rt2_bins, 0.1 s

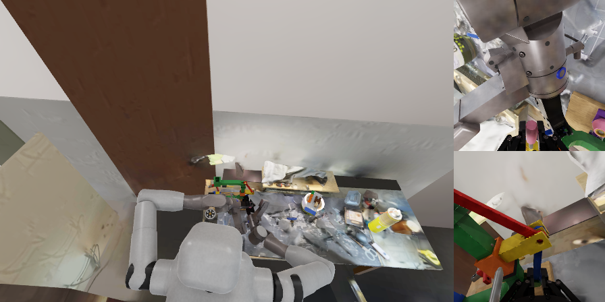R 502 -135 67, 95 24 -22, 9 -84 -54, 9. L 410 -151 141, 35 -57 -75, -7 78 -62, 14. Camera -102 -39 1193, 65 4 -76, 8 -100 2

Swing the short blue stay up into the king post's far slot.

0 128 128 128 128 128 128 255 130 125 126 133 129 127 255
